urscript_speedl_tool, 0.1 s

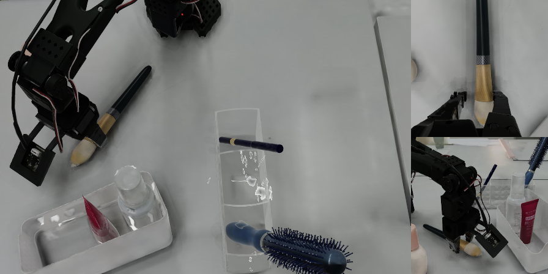R -183 664 341, 6 99 10, 83 1 -55, 32. Camera 682, -4 89 45, 100 4 0

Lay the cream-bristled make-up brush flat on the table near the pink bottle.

speedl(in_tool([0.000, 0.000, 0.000, 0.00, 0.00, 0.07]), a=5)
rq_move(183)
